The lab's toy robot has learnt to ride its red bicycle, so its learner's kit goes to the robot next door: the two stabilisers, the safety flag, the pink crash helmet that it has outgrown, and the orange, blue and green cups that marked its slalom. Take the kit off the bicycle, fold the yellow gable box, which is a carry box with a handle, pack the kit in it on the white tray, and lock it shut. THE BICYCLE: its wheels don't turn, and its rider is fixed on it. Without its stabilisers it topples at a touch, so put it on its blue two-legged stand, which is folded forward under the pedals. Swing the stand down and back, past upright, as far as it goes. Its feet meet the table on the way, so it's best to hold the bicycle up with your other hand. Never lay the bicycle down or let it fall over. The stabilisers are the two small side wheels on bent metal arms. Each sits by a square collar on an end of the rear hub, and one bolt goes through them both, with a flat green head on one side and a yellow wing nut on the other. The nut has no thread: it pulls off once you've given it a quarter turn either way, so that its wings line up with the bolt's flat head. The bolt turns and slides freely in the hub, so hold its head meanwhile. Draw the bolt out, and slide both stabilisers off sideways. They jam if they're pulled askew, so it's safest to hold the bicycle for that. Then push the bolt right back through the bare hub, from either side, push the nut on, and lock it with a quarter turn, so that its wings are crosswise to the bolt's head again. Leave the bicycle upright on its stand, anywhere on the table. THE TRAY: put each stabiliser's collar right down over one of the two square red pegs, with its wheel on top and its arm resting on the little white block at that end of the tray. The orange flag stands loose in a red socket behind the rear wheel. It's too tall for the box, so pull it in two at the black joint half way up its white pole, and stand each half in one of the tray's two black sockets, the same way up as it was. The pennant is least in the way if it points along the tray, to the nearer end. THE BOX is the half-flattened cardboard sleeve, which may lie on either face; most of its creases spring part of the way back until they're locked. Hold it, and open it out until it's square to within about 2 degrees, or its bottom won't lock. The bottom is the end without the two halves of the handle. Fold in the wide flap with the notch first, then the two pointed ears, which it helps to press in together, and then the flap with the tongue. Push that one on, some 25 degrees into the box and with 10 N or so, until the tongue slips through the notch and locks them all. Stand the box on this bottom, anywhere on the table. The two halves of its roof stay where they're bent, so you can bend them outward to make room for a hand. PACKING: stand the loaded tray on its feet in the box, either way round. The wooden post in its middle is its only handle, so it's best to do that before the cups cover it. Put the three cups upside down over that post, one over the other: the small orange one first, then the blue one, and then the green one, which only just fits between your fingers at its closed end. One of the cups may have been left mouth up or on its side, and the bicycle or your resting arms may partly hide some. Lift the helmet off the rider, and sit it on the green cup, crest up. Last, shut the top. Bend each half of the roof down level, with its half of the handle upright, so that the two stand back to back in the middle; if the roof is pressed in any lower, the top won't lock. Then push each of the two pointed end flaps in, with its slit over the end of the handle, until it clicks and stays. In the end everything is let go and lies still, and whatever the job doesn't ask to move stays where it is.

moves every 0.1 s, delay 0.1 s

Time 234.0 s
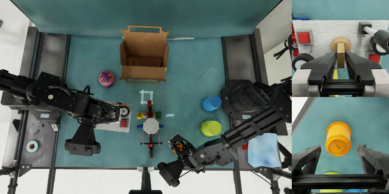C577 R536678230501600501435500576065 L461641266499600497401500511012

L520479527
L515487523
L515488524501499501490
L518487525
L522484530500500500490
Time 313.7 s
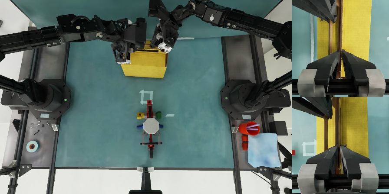C577 R504648336442580486507523597002 L488647333545588519496523403001

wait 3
R500499500500500500514 L500499500500500500514
R500500500500500500510 L500499500500500500512
R500499501500500500507 L496491498500500500508
R500499503 L492483497
R506492505 L491476496
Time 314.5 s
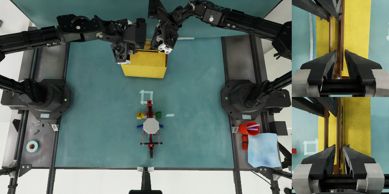C577 R504648334443581484506523597011 L486647333543589518495522403012

R510484506 L492474496
R514479507 L497478498
R515476509 L501482500500500498500
R517481506503502501500 L504486501
R519485503504502501500 L504488502500500499500
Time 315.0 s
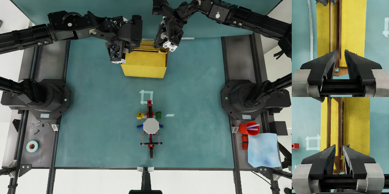C577 R509643335444581484505522597011 L484642331542589517495521402012

R528494498507501500500 L511491504497499502536
R536502494509501499500 L518494505493499505536
R539505493510501498500 L522499506491499507523
R526504497507502499500 L515498505494499504505
R518509499505501499500 L518499506493499505500
